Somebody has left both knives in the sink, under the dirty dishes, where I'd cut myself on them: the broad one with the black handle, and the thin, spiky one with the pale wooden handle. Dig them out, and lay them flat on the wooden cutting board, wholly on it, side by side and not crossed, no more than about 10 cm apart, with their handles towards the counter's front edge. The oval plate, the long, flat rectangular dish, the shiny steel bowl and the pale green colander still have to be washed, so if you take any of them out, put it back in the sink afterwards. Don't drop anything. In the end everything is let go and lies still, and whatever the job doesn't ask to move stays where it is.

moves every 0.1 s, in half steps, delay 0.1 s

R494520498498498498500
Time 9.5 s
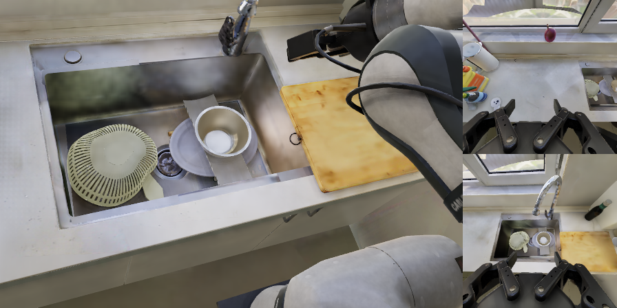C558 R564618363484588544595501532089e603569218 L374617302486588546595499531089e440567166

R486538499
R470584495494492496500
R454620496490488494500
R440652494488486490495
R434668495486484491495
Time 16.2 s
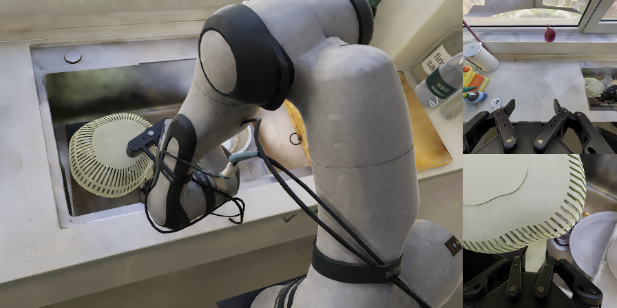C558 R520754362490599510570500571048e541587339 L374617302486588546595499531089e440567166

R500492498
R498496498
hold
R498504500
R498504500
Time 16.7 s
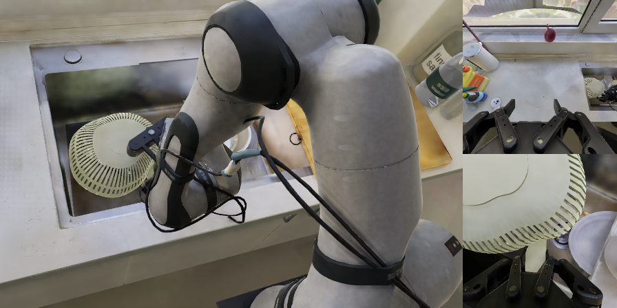C558 R521752361490599509570501571048e542585338 L374617302486588546595499531089e440567166

R496504500
R496504500
R496504500
R496504500
R498504500
R498504500
R498504500
R498504502
R498504502
R500504502
R498504502
R498504502
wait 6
R502474500
R502448500
R504396500
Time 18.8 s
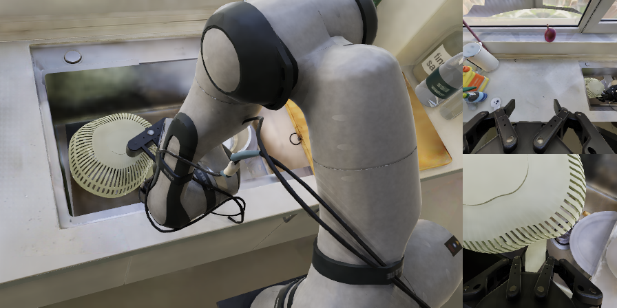C558 R520753362490599509570501571048e542584337 L374617302486588546595499531089e440567166

R508348498
R512308492
R518284487
R523274481
R529274479
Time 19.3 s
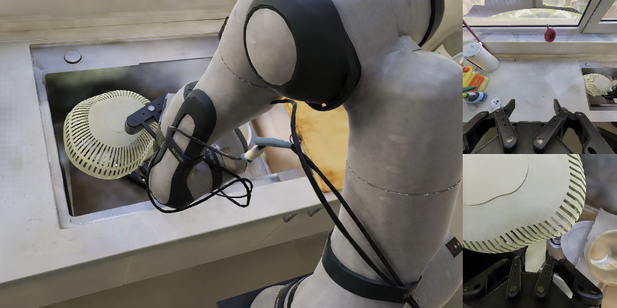C558 R518730365489599510570501571048e550566326 L374617302486588546595499531089e440567166

R505294466
R480314459
R430374441
R387428428
R359474421
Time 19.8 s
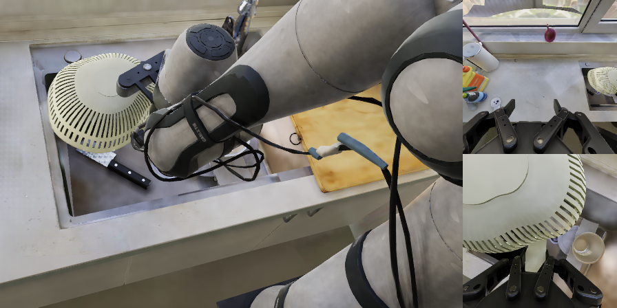C558 R511698361489599510570501571048e564546302 L374617302486588546595499531089e440567166

R343502426
R333512436
R328516444
R326520449
R326520453
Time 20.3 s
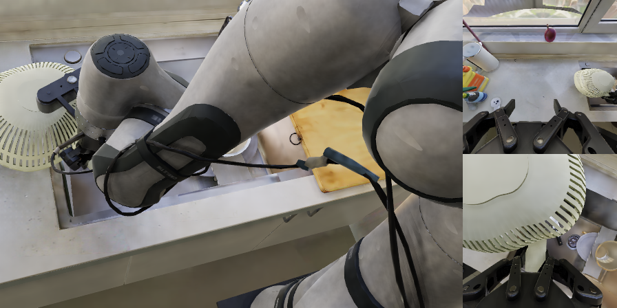C558 R481696346488599510570501572048e557548300 L374617302486588546595499531089e440567166

R349536464
R371550473
R414564489
R446572500
R472564509
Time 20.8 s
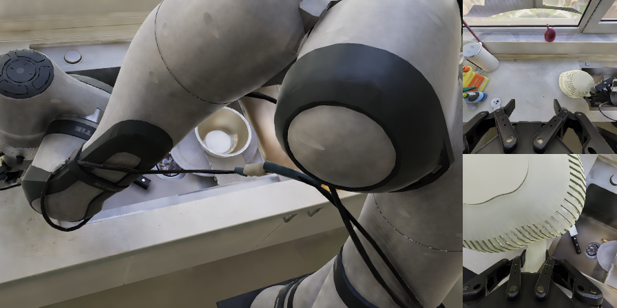C558 R457702337488599509570502571048e543555305 L374617302486588546595499531089e440567166

R482550511
R484532511
R484520507
R486510505
R492506504
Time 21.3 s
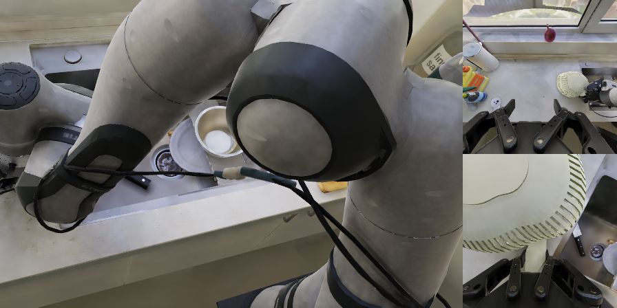C558 R454709338490599508571501571048e537561308 L374617302486588546595499531089e440567166

R494504502
R496504504
R496504504
R496504504
R496504502
R496504500
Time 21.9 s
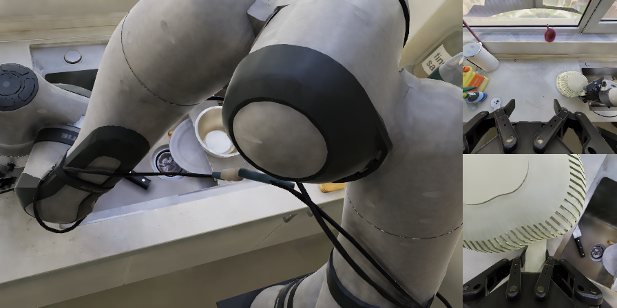C558 R454710338490599509570501571048e536561308 L374617302486588546595499531089e440567166

hold
hold
hold
hold
hold
R502500500500500498514
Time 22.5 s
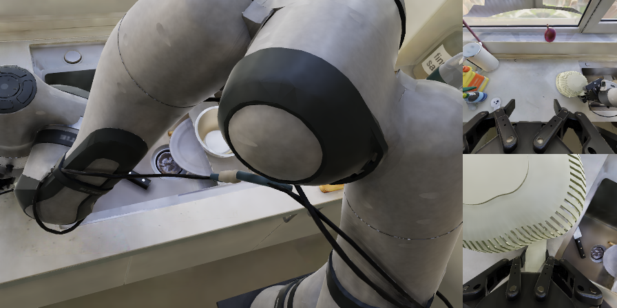C558 R453710338490599509570501571048e536562308 L374617302486588546595499531089e440567166

R502500500500500498514
R502500500500500498514
R502500500500500498507
hold
hold
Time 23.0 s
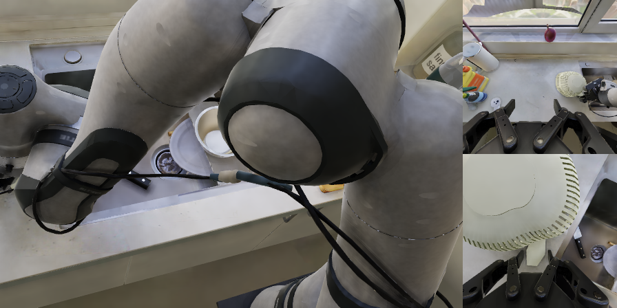C558 R453710339490599509570501571062e536562308 L374617302486588546595499531089e440567166

hold
hold
hold
hold
hold
R510474494
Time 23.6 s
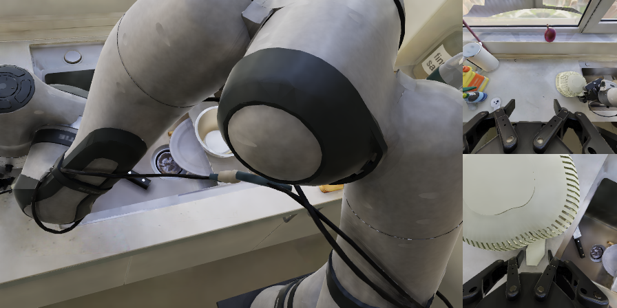C558 R453710339490599509570500571062e536561308 L374617302486588546595499531089e440567166

R519448485
R562440510498494498500
R607436532494488494500
R648456562490482492493
R669476584488480490493
R662518590490476492493
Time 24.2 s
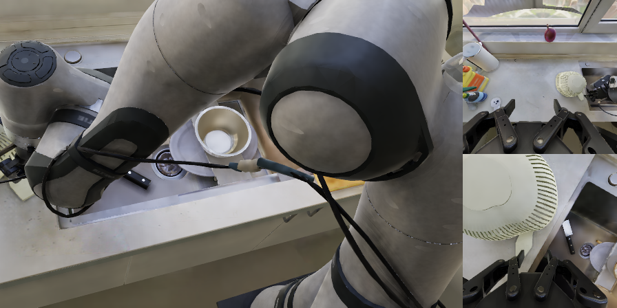C558 R465704345494600507566499575057e543557308 L374617302486588546595499531089e440567166

R641554587490472492500
R607592576490472494495
R575622575492470498500
R549646578494470500495
R535662585494470500500
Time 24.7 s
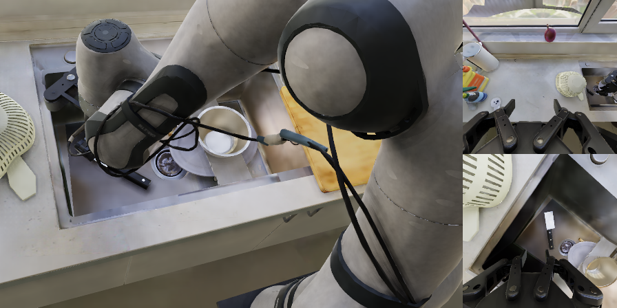C558 R490715363501600502555498584049e549560319 L374617302486588546595499531089e440567166

R521672577496476502500
R511678570496482504500
R498666550498488506500
R489652536500492506500
R483618527502494506500
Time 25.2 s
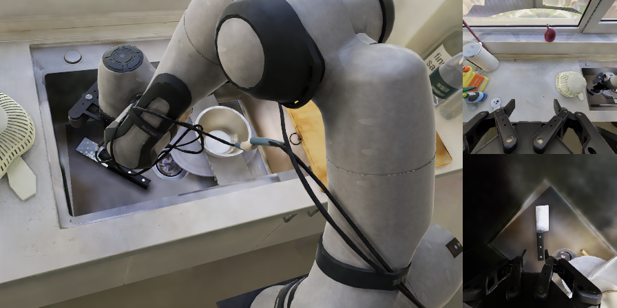C558 R497744373503600498545500589046e543581336 L374617302486588546595499531089e440567166

R481590521502496506500
R481552517504496506500
R483524517504496506500
R487506515504496506500
R488498512502498506500
